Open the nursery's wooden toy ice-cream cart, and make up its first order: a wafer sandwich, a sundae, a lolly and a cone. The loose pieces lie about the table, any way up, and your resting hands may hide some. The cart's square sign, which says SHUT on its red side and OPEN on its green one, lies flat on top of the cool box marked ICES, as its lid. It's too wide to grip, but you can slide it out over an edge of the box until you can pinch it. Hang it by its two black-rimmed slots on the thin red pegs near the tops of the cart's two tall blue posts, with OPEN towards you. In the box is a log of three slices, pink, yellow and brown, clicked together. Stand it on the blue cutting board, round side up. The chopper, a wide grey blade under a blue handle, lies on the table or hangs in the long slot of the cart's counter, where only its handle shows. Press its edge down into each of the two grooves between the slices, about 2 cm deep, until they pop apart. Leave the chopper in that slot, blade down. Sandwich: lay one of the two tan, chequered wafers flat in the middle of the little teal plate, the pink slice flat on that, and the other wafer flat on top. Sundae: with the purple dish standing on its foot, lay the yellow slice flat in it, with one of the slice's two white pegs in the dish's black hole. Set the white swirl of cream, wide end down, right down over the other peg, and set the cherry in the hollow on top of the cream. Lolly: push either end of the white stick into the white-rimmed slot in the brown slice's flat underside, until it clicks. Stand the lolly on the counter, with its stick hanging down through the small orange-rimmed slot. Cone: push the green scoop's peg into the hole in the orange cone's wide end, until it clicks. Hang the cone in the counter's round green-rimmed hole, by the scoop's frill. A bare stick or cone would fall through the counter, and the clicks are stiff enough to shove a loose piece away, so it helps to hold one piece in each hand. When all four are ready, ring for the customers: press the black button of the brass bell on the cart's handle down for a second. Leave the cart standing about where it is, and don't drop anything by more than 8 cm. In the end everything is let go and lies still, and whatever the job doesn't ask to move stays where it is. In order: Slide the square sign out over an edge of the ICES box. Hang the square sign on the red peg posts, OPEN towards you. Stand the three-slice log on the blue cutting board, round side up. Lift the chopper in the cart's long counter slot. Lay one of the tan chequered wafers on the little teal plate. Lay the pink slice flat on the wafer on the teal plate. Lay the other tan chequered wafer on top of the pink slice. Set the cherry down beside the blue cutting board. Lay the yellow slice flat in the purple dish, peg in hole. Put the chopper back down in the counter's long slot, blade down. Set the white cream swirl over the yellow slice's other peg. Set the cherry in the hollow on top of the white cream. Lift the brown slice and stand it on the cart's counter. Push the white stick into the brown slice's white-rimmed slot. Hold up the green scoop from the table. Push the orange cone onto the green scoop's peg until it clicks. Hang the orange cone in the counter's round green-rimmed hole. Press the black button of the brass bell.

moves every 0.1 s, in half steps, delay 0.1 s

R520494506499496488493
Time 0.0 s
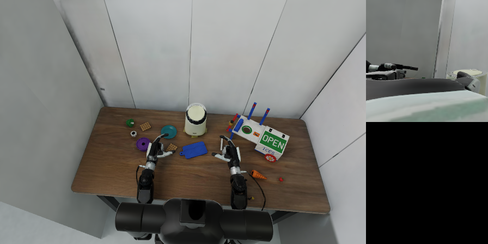C556 R547757385412468536541487590095e569779280 L481758390592473529471503596096e455782287

R539492510499492476493 L497502503
R561488516501492465489 L497502503
R569484518502490461492
R570486520501488457490
R574488521499490457493
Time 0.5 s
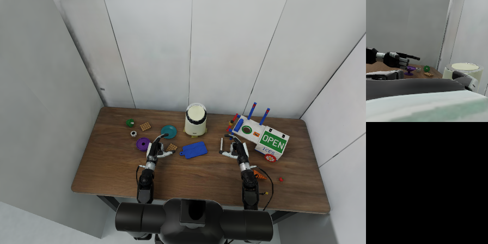C556 R556755387405488529531480593081e584776285 L481758390592473529471503596096e455782287

R574490521499490455495
R572490521499490455500
R572490521499490455500
R572490521497492456500
R572492521497492456500
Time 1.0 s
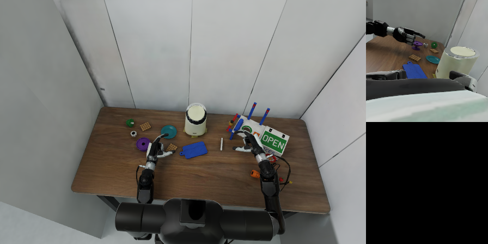C556 R573753391404522520514473595074e607765293 L481758390592473529471503596096e455782287

R570494520495492458500
R570496520495494456494
R572498520493496457494
R570498520493496457488
R572498520493498457491
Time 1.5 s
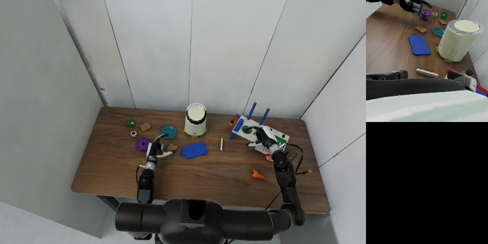C556 R589752395417554514500475597065e622750299 L481758390592473529471503596096e455782287

R570500520491498457500
R569502518489500459500
R571504518489502459500
R571504518489504459500
R569506518487504460500
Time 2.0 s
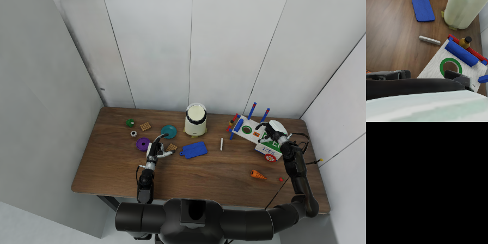C556 R606753400440580509494484599058e630736305 L481758390592473529471503596096e455782287

R569506518485506460500
R570508520485508460500
R570510520486510462500
R567512518486512464500
R561512518485512466500e487488535
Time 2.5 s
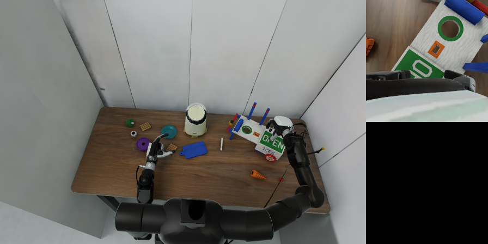C556 R622755404470595502497497600058e632727312 L481758390592473529471503596096e455782287

R539508512489510478500e487500527
R527508513493506485500
R527512511492504483500
R532512507492506483500
R524510505493504485500
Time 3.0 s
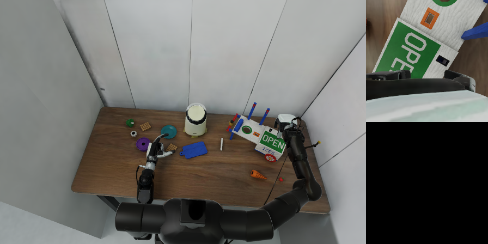C556 R633757407489599497505504600058e630724317 L481758390592473529471503596096e455782287

R515508503494502491500
R513508503494502493500e488512513
R515508503494502491500e486514513
R511510504496504493500
R513508501496504493500
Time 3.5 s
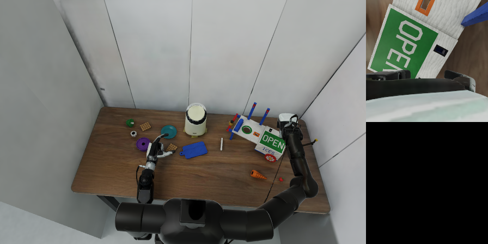C556 R637758408497600493508507599058e628725320 L481758390592473529471503596096e455782287

R515508501494502493500
R515506501497502495500
R508506500
R503504497
R503504497
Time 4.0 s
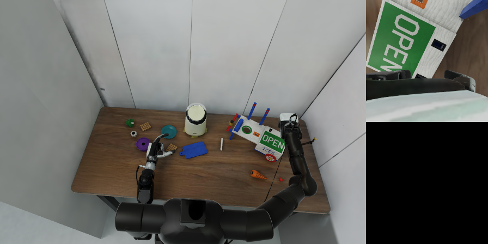C556 R639758409500600492511508599058e627725322 L481758390592473529471503596096e455782287

R503504497e495508503
R504504499e495508503
R498504500
hold
hold
hold
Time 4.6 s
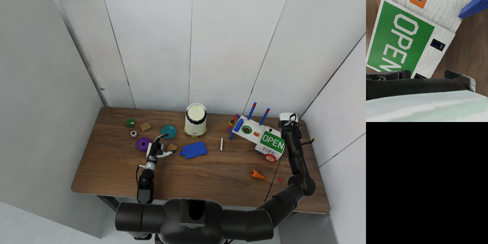C556 R639758409501600492510508599058e627726322 L481758390592473529471503596096e455782287

R502516498
R505532495
R505536495
R505534495
R502524498
R500522498
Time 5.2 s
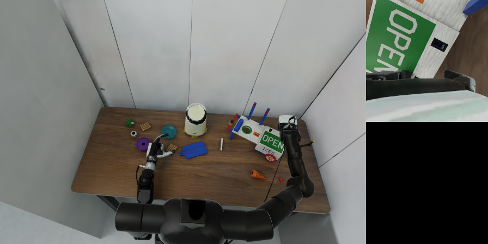C556 R640763409501600492510508599058e626728321 L481758390592473529471503596096e455782287

R493518485e494526491
R486516472496502499500e496530482
R478518464
R476516464
R476516462
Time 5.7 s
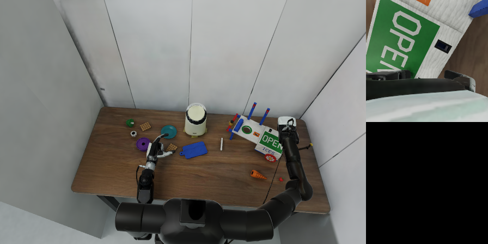C556 R638763406503600493511506599058e626732318 L481758390592473529471503596096e455782287

R478516462
R480516461e496532472
R480518461e493536475
R483498477
R490478492
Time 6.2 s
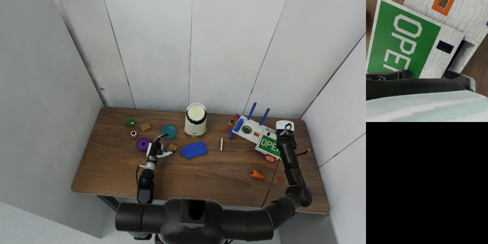C556 R634763399503600493511507599058e626736314 L481758390592473529471503596096e455782287

R490456492505498503500
R485442485511498504500
R471450467524496505500
R458466456532494507500
R464492457524494507500e486560442
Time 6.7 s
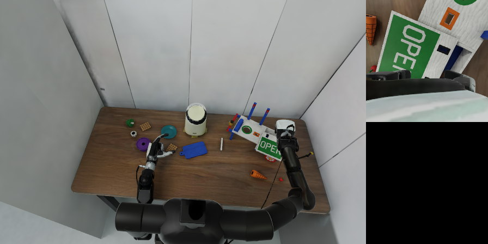C556 R628754395499600502509498600058e627737309 L481758390592473529471503596096e455782287

R461500451524494507500e471574439
R452496447531494510500
R462498455524496507500
R472502457526500507500e451572441
R470500457534502507500e429586433
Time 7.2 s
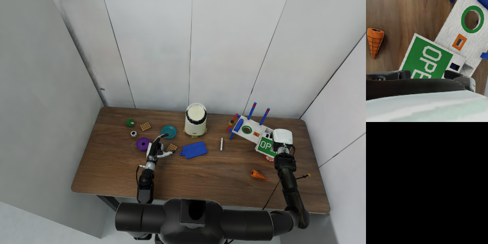C556 R619752385494597523504477597058e622751294 L481758390592473529471503596096e455782287

R465504458541504510500
R475516458537508511500
R484528463535512509500e385580430
R489534466534516507500e368576438
R487546468535518509500
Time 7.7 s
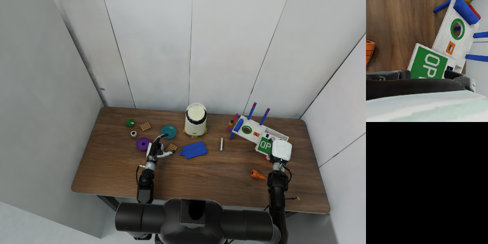C556 R614752378493583555510446584058e603768280 L481758390592473529471503596096e455782287

R491552469534520505500
R495546478515514505500
R494546483509512504500e421518482
R497536484512514499500e422516488
R495532487515514501500
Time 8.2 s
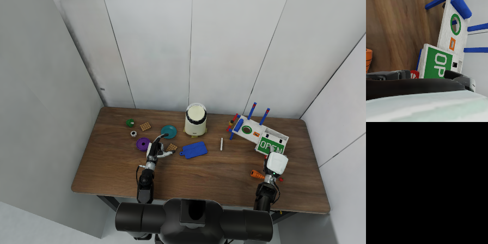C556 R612760374500569572521429568057e580777271 L481758390592473529471503596096e455782287

R498534488511510502500
R500524492506506501500
R500520492504506501500e463504500
R500516492506508499500e462504502
R498516492508508500500
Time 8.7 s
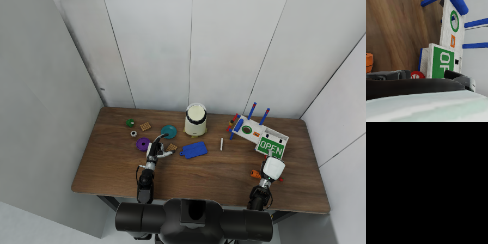C556 R612765372505563578525424560057e569779270 L481758390592473529471503596096e455782287

R499518494508508500500
R503518493506508501500
R503512495
R505506495
R505500495
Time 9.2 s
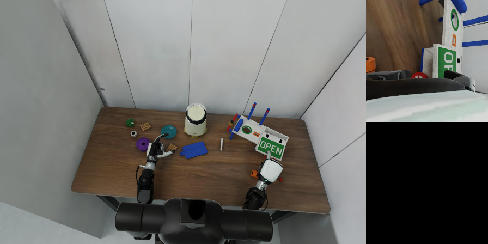C556 R611768371508559581527421555057e564779270 L481758390592473529471503596096e455782287

R505500495
R505500497
R505500497
R503500497
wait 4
R516500519500494500500
R530500536500490500500
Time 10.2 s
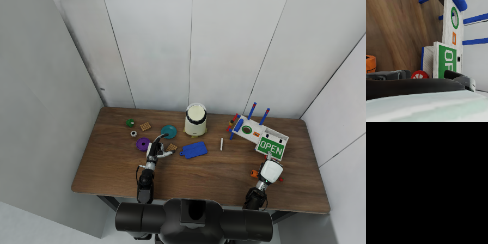C556 R612768371509559580528421555057e565779270 L481758390592473529471503596096e455782287

R538500545500488498500
R536494552502488498500
R529496549502492500500
R522494544
R511484534502496500490
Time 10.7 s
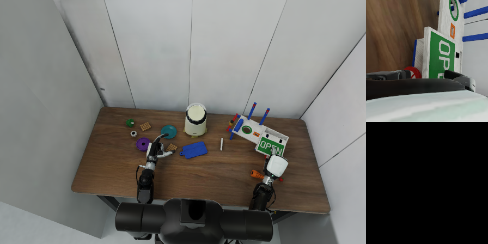C556 R620770380504560580525422557057e575779277 L481758390592473529471503596096e455782287

R505478523502496500490
R501470514502498500491
R500464510504498499500
R500454508509498496491
R504450507513498493493
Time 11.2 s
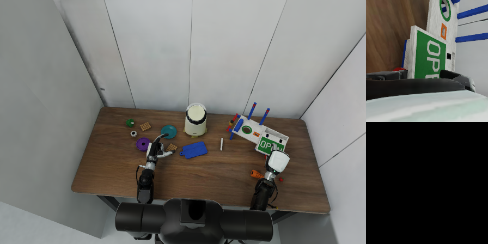C556 R621766383504559581524421556042e577778281 L481758390592473529471503596096e455782287

R502450510513498493489
R502450510513498493492
R500450510513498495490
R502450510513498495494
R500466508509498496480
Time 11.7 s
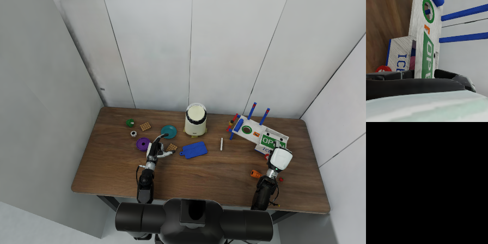C556 R622756385506551586520415549022e579778283 L481758390592473529471503596096e455782287

R499480504505498497482
R498492502
R498492502
R498494502
R497494503
R497494503
R497496503
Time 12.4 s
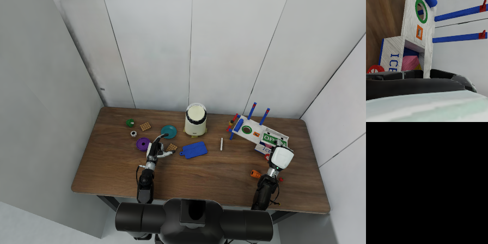C556 R623753386507549587518413547009e580778285 L481758390592473529471503596096e455782287

hold
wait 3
R497478497 L515478485511498506489
R495456495 L530456469523498511489
R469450490504494499496 L540442459530498514482
R448458487508488500496 L542442458530498514488
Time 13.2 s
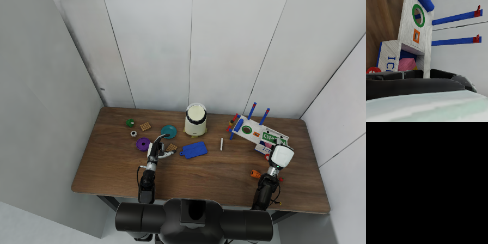C556 R621748386505548587517413547009e580778285 L484753387593476528470492595084e456782285

R444476485508488500496 L535454464523500511495
R436488487508484498496 L534456466522500510495
R429492484508482498496 L534458468523498511494
R429490484510482498496 L534456468523498511500
R427490483510484500496 L537460474525500511500
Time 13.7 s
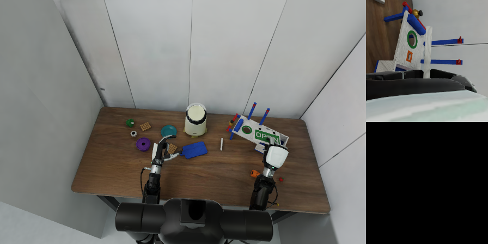C556 R607741383495541591510409541009e578778282 L492742379595482525470469590071e459782282

R425490483508482500496 L536462478527498511500
R427490485508482500496 L537466482525498511500
R429490484510482498496 L538472486523500511483
R427490485510482498496 L539474490525500513483e496500519
R429492484508482498496 L537476492525500511493e494500522
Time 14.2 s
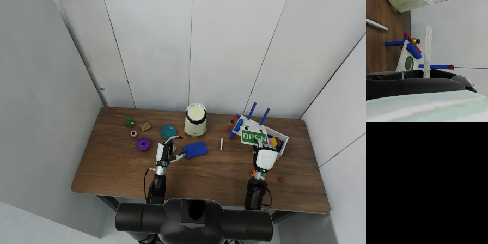C556 R590737380482533593503406534009e573779278 L500734373596487524473448581056e462782282

R427490485510482500496 L540480494525500513500
R425488485510482498496 L538484498525500513500
R428490487508484498496e501500485 L537484500523500511500
R430490486510484498496e507498486 L540488506525498513500
R425490485510482498496 L542490507528498515500e476498552
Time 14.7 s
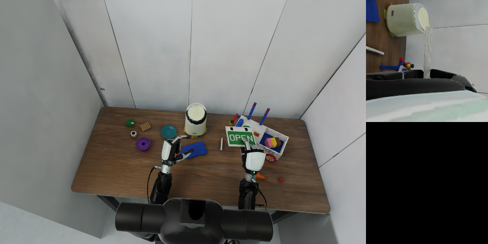C556 R573734377468525591498403525009e569779275 L509731372597494524479430568053e461782288

R436492487507484496496 L539492508523500513500e467496554
R440490488507486496496 L546498513528502518500
R445488489508486498496 L549502520532500518500
R461492492506490499496e512498499 L536502517523500511500
R483498497e518498498 L530502518516500509500e472486561
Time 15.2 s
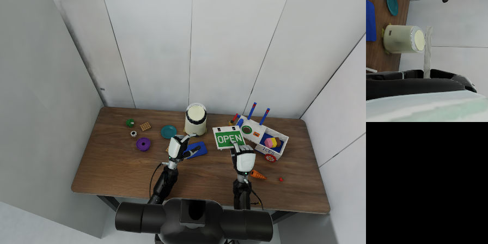C556 R559731374457519588493402518009e569779275 L519731375597500525488414549052e458781300

R496502501 L528504518519500510500e465484565
L532508518519500514500
L526504517515500511500
R502504500 L519502510509500506500e480486541
R502502500 L514500507509500504500e476484542
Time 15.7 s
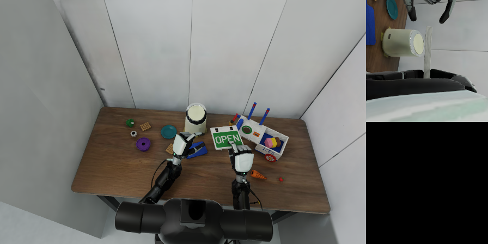C556 R557731374456519588492402517009e571779274 L525732379596504526493408538052e455778310

Re512498498 L516502507509500506500
Re512498499 L516502509509500506500
L516502509509500506500
L514502507509500504500e487484535
L509500504507500503500e485486528
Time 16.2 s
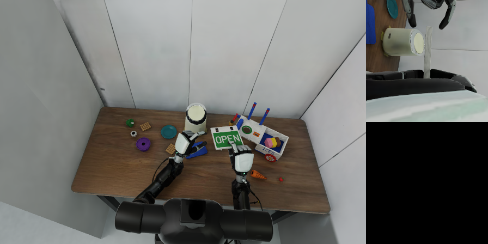C556 R558731374457519588492402517009e572779274 L528733380596506527497405531052e453775317

L506500501
hold
hold
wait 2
L522496508506500501500
L541494512510500500500
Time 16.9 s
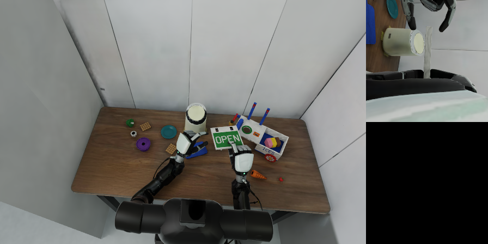C556 R558731374457519588492402517009e572779274 L529733381596506528498404528052e452774320

L545492509508502500500
L542494505504502499493
L534496507504500499493e520486526
L532498505e518486525
L526498505
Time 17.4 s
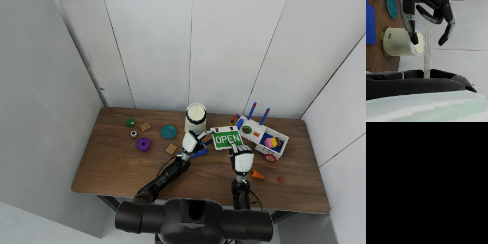C556 R558731374457519588492402517009e572779274 L537732383596505528498403523046e458772325

L519498504502502500489
L517498504500500500489
L517498504
L519498502
L519500504
